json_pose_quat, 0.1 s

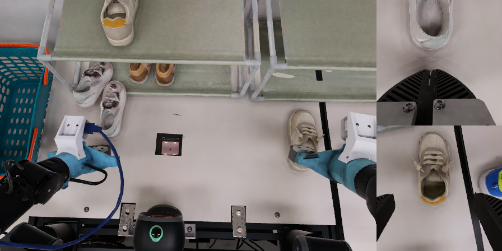R 198 -313 278, 41 -6 -91, -15 -99 0, 96. L 217 201 179, 42 -16 -89, -7 -99 15, 0. Camera 88 -18 846, 29 0 -96, 3 -100 0
{"right": {"position": [0.198, -0.313, 0.278], "rotation": [0.016, 0.975, -0.075, 0.211], "gripper": 0.096}, "left": {"position": [0.217, 0.201, 0.179], "rotation": [0.081, 0.973, -0.017, 0.217], "gripper": 0.000}}

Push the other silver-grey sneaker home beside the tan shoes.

{"left": {"position": [0.219, 0.200, 0.180], "rotation": [0.082, 0.972, -0.016, 0.219]}}
